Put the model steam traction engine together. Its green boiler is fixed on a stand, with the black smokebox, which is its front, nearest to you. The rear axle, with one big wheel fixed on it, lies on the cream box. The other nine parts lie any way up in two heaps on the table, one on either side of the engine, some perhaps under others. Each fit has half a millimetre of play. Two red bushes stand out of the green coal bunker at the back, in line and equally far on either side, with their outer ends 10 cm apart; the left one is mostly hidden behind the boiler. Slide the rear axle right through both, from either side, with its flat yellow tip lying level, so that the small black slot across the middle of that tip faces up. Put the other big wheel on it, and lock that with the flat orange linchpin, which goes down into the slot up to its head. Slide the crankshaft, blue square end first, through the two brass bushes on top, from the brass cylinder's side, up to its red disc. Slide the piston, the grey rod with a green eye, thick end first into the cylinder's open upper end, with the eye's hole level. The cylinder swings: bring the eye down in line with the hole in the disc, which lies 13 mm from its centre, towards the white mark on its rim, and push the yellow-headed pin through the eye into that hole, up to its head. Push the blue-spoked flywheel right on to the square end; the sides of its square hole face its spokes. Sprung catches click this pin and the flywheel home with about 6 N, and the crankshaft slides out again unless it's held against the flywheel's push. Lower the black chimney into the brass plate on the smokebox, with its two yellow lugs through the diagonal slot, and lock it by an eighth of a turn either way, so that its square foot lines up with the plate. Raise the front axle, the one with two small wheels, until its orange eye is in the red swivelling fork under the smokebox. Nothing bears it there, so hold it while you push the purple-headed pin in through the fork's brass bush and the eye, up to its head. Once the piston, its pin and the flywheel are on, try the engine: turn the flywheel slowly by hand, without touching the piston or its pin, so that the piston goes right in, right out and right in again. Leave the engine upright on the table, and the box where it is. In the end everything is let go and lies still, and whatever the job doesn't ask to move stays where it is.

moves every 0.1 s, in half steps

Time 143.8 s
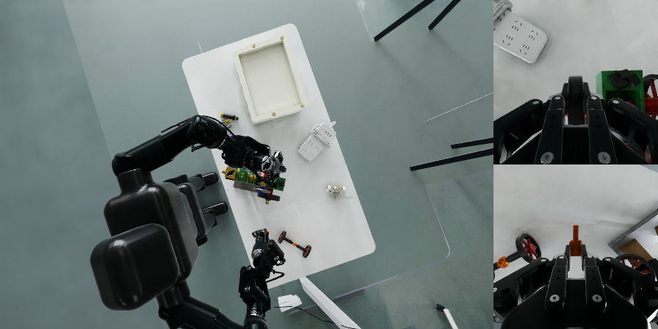C588 R522827189518589542442475577018e505716127 L541815257546588491522498598021e466721287

R499474534523486480490 L497502495
R503474535524486479490 L497502495
R501474534525484481490 L497502495
R502476532525486481490 L497502495
R504476531524486479490 L497502495
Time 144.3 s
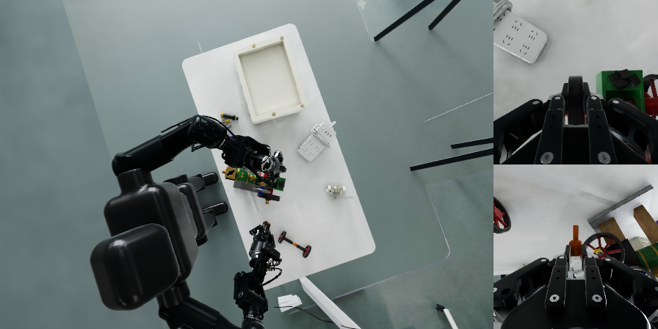C588 R523820199526572565426472561018e504720123 L541815257546588491522498598021e466721287

R504476533523486480490 L497502495
R504476533523486480490 L497502495
R505476535524484479490 L497502495
R502476537526484479490e491544482 L497502495
R502476537526484479490e488550479 L497502495
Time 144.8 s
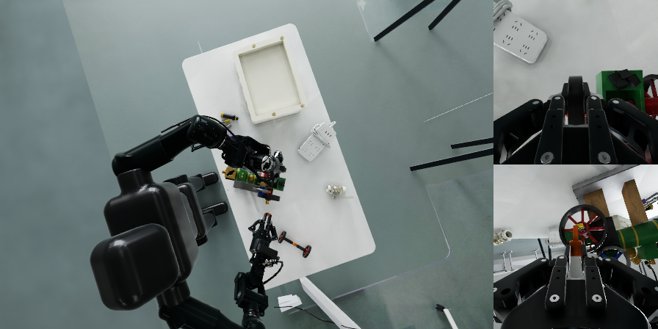C588 R524812210527549583413476542018e504728122 L541815257546588491522498598021e466721287

R506482525523488480490 L497502495
R507482530523486480490 L497502495
R502480539524484479490 L497502495
R502488539522486480490e483566494 L497500495
R500496532520488485490e477570488 L497502495
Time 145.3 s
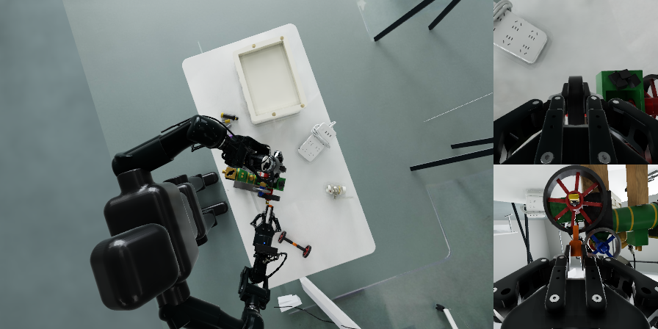C588 R525805219522524595404486525018e502740122 L541815257546588491522498598021e466721287

R501506517514494490490 L497502495
R498518506506498496490 L497502495
R497520503 L497502495
R497518503 L497502495
R497514503501498498490e482530492 L497502495
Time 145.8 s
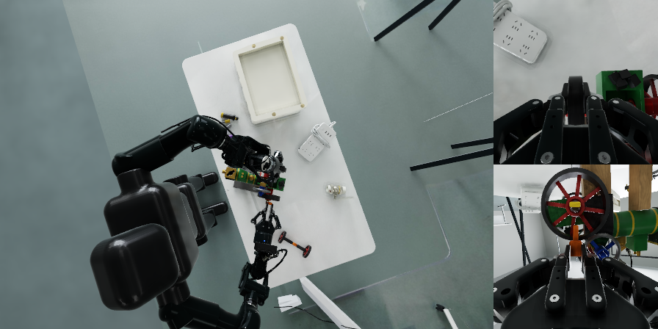C588 R525808221520519596403489522018e499749122 L541815257546588491522498598021e466721287

R497514501e478534490 L497502495
R499522496 L497502495
R498518499 L497502495
R499506502 L497502495
Re491512495 L497502495
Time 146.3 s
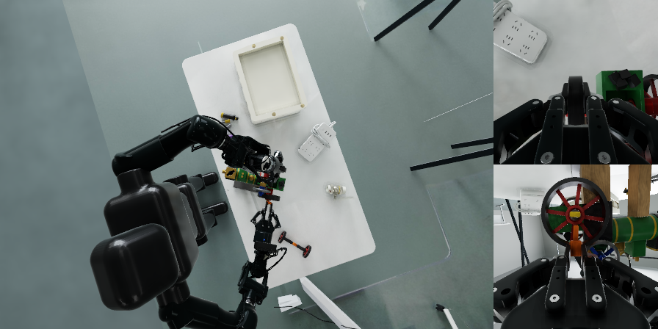C588 R525811221520519596403489522018e496754121 L541815257546588491522498598021e466721287

Re491512495 L497502495
R499504497 L497502495
L497502495
R504496501 L497502495
L497502495
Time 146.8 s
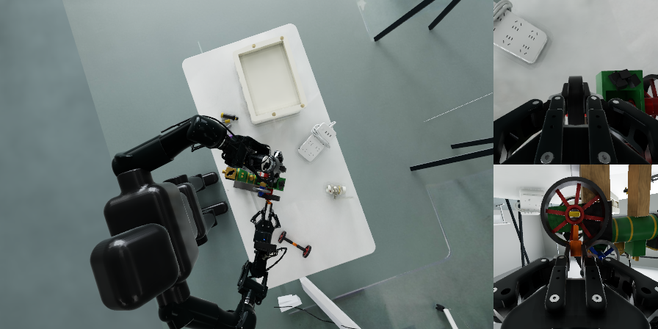C588 R525811221520519596403489522018e495755120 L541815257546588491522498598021e466721287

L497502495
L497502495
L497502495
L497502495
R499506497502500501490 L497502495
R499512497 L497502495
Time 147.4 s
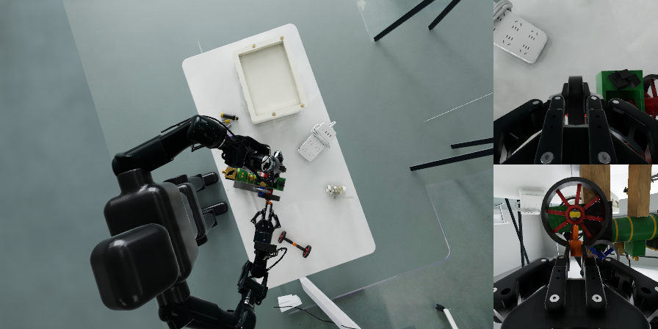C588 R525812221520518596403489522018e495756120 L541815257546588491522498598021e466721287

R500510500 L497502495
R499508502502500501490e479528495 L497502495
R500512500e472534495 L497502495
R497518495 L497502495
R496510501 L497502495
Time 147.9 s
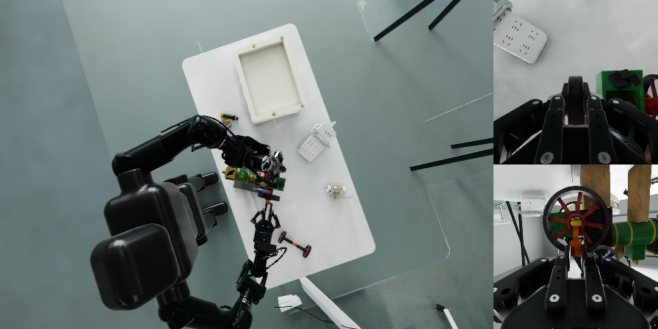C588 R525814221520518596403489522018e491760119 L541815257546588491522498598021e466721287

R499502502 L497502495
R497504501e482520496 L497502495
R499506502e478524497 L497502495
R496512499 L497502495
R496510501 L497502495
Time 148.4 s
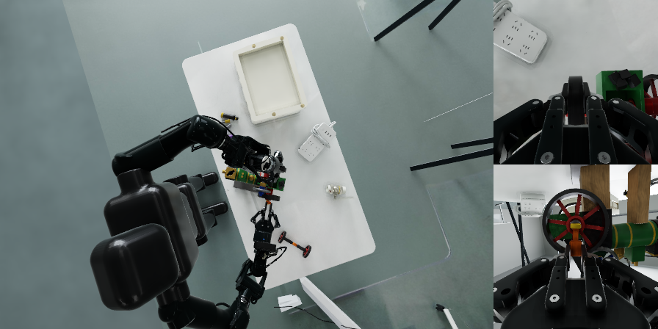C588 R524815221520517596403489522018e488763119 L541815257546588491522498598021e466721287

R500508500 L497502495
R500508500e485518501 L497502495
R497510501e482522502 L497502495
R498516499 L497502495
R497516501 L497502495
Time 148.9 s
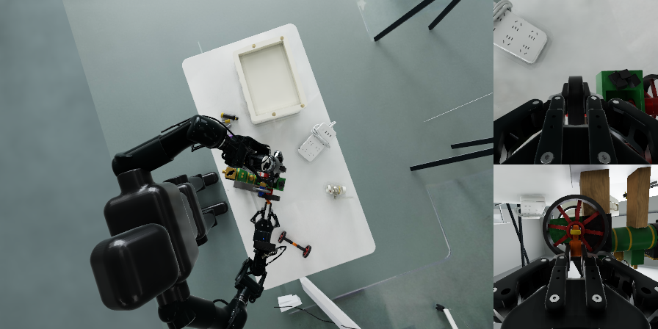C588 R524818221520517596403489522018e486766119 L541815257546588491522498598021e466721287

R497514501 L497502495
R497514501 L497502495
R497512501e487518508 L497502495
R497510501e485518506 L497502495
R498508499 L497502495
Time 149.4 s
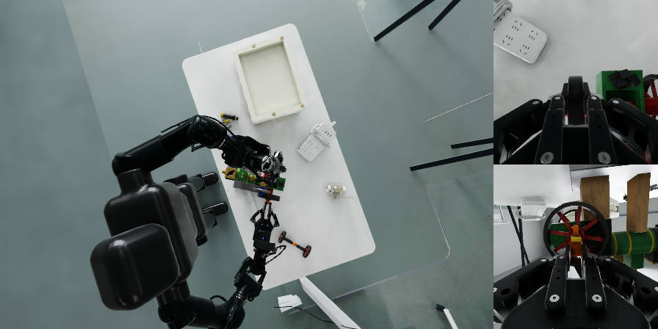C588 R524820221520517597403489522018e484769121 L541815257546588491522498598021e466721287

R498510499 L497502495
R498512499 L497502495
R500500500500500500490 L497502495
L497502495
L497502495
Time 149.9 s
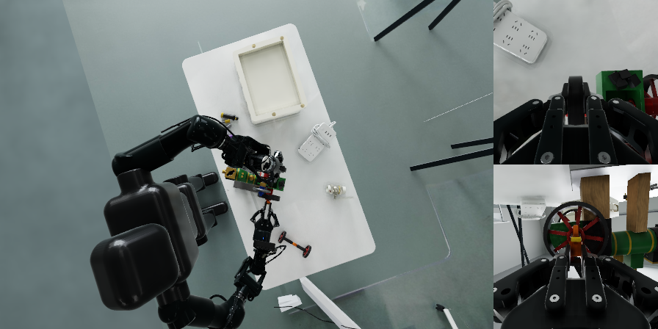C588 R524820221520516597403489522018e484769121 L541815257546588491522498598021e466721287

L497502495
L497502495
R500502500500500500514 L497502495
R500502500500500500514 L497502495
R500500500500500500512 L497502495
L497502495
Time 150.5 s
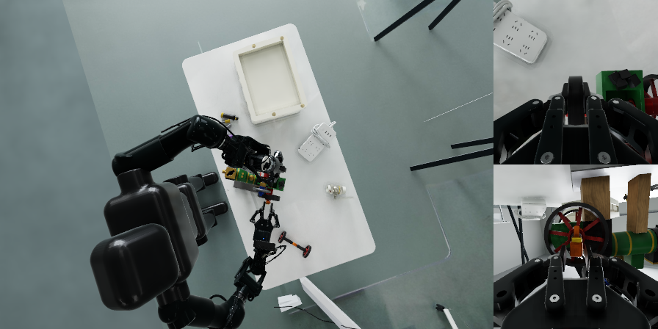C588 R524820221520517597403489522031e484769121 L541815257546588491522498598021e466721287

L497502495
L497502495
L497502495
L497502495
L497502495
R494496473 L497502495
R489492444 L497502495
R496492437506508506500 L497502495
R501492448513516513500 L497502495
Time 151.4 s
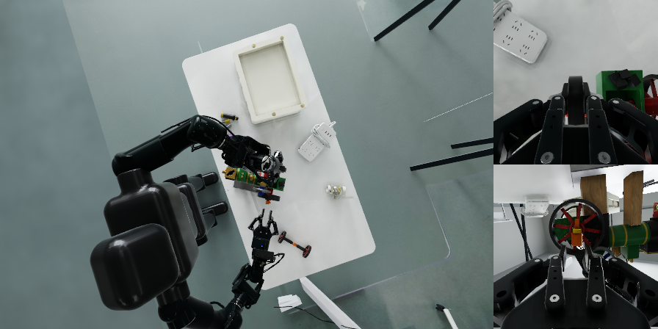C588 R523818212523513596404485525031e480768115 L541815257546588491522498598021e466721287

R498498463520520517500 L497502495
R498498474521522520500e449530495 L497502495
R498502480522522522500e445534501 L497502495
R496502482524522523500 L497502495
R496502482522524522500 L497502495
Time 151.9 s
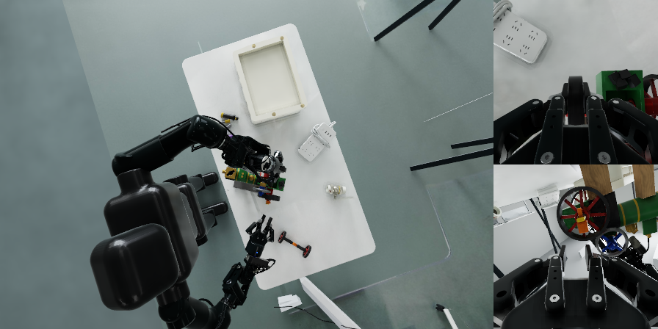C588 R524816206540500591415463538031e469774114 L541815257546588491522498598021e466721287

R498500480523524520500 L497502495
R498498482525522521500 L497502495
R499500483523522520500e439528513 L497502495
R500500481522522522500e434526514 L497502495
R496500482523522525500 L497502495
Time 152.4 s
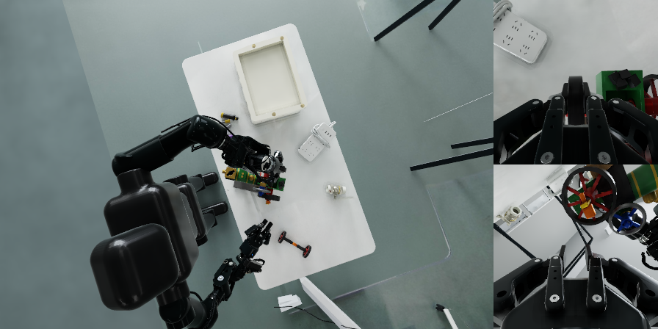C588 R524815200559491580433440543031e457779116 L541815257546588491522498598021e466721287

R497498484523520527500 L497502495
R499498483523518527500 L497502495
R500498481523516527500e449508506 L497502495
R499498483522516529500e445506507 L497502495
R498498482522518529500 L497502495
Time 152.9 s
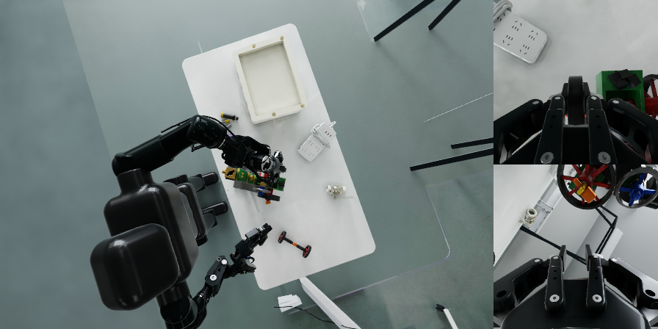C588 R525814196573493568457418538031e446781117 L541815257546588491522498598021e466721287

R498498482523516527500 L497502495
R500498481523516527500 L497502495
R501498479522518529500 L497502495
R500498481522516529500e454496506 L497502495
R498498480521516526500e455496508 L497502495
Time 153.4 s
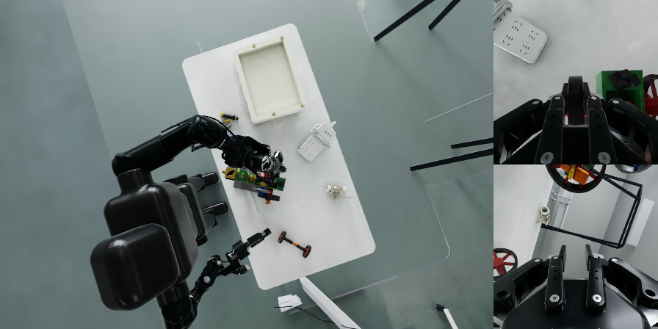C588 R525814190583500555484404525031e437780117 L541815257546588491522498598021e466721287

R496502482522514529500 L497502495
R495504484521510530500 L497502495
R493506483520510530500 L497502495
R491508484519510532500 L497502495
R488512492519508532500 L497502495
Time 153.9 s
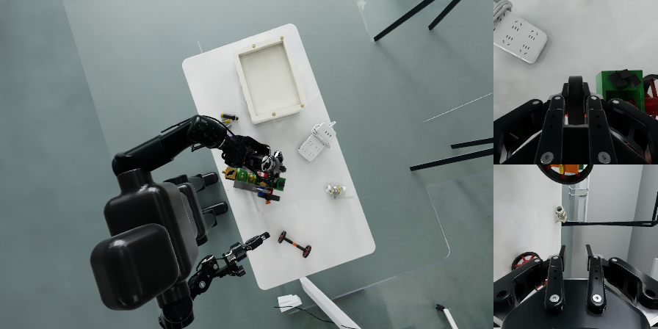C588 R524816187586515548514401506031e430777116 L541815257546588491522498598021e466721287

R489512496520508530500 L497502495
R489514501521510530500 L497502495
R490512505521510530500 L497502495
R490512509521510530500 L497502495
R490512509520510530500 L497502495
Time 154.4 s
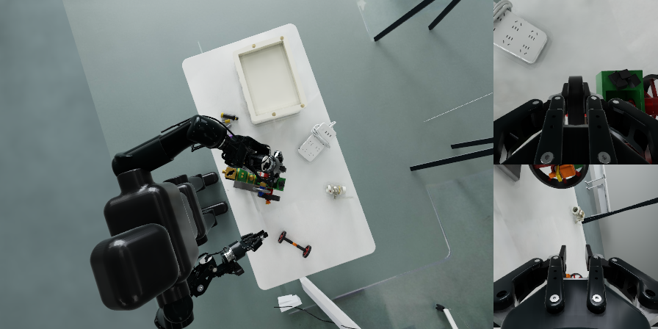C588 R521820187584531545541410486031e426777117 L541815257546588491522498598021e466721287

R490510509520506530500e504498495 L497502495
R490510509521504530500e510498491 L497502495
R494508513520502530500 L497502495
R494506513519504532500 L497502495
R496502513520504530500 L497502495
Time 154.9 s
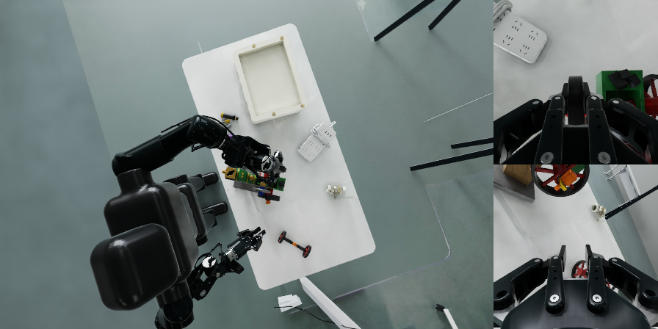C588 R518824190574546549564430468031e427777116 L541815257546588491522498598021e466721287

R495500515520504530500 L497502495
R496500518520504530500 L497502495
R496498520520504530500e522508499 L497502495
R496496518520504530500e524508498 L497502495
R499492516520502530500 L497502495
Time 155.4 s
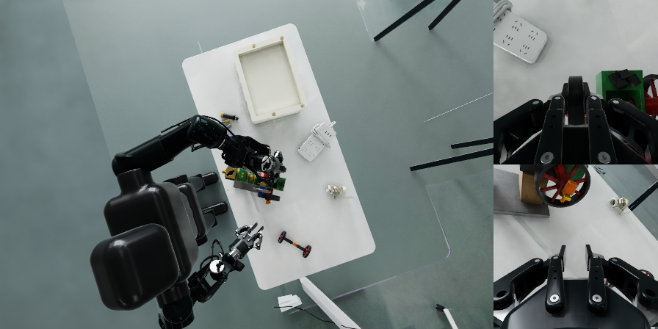C588 R516825194560557556580460456031e430778117 L541815257546588491522498598021e466721287

R501490517520502530500 L497502495
R500490519520502530500 L497502495
R500488519520500530500 L497502495
R502488520520500530500 L497502495
R503490516520502530500 L497502495
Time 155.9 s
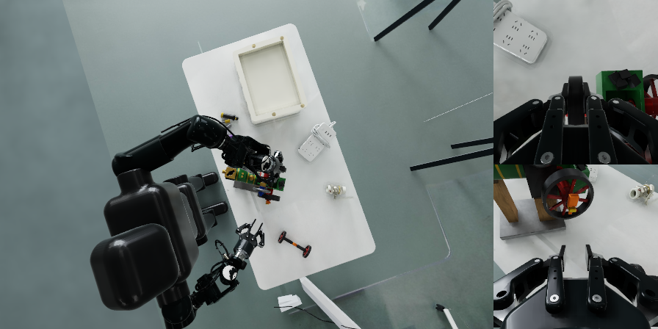C588 R514823199543561566587493450031e437781119 L541815257546588491522498598021e466721287

R503490516520502530500e546500488 L497502495
R501488515519502532500e550496483 L497502495
R506492508515500530500 L497502495
R505488510518502529500 L497502495
R504488512518504529500 L497502495
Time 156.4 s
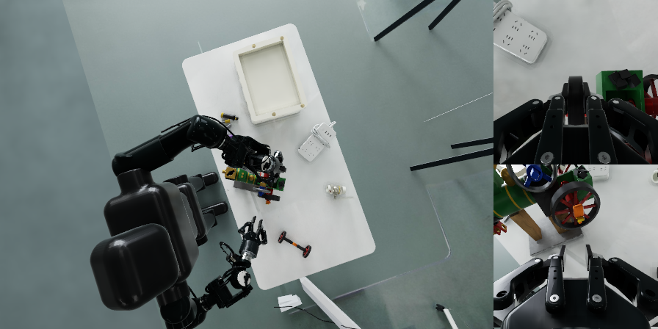C588 R513820203528559576584524451031e446781118 L541815257546588491522498598021e466721287

R504488514519504532500e564472460 L497502495
R509494505515502530500e563472464 L497502495
R512494502514502528500 L497502495
R509490505516504528500 L497502495
R505486510517504531500e540482488 L497502495
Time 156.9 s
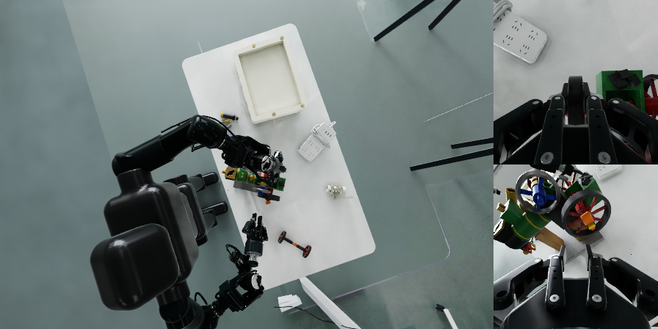C588 R512816208512548587568560457031e458777112 L541815257546588491522498598021e466721287

R506490508517504531500e542480489 L497502495
R511490506516506528500 L497502495
R508490509517506531500 L497502495
R504486514519508532500e525492502 L497502495
R504490512517508531500 L497502495
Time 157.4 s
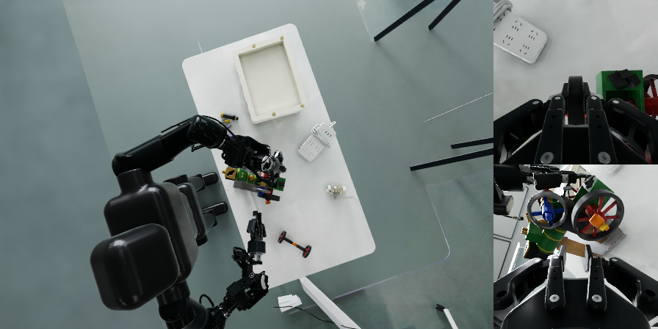C588 R512813211504536593547582466031e464774112 L541815257546588491522498598021e466721287

R508492509516508528500 L497502495
R504488514519510532500 L497502495
R504488514519510532500 L497502495
R504490514517510531500e514496503 L497502495
R504488514518512529500 L497502495
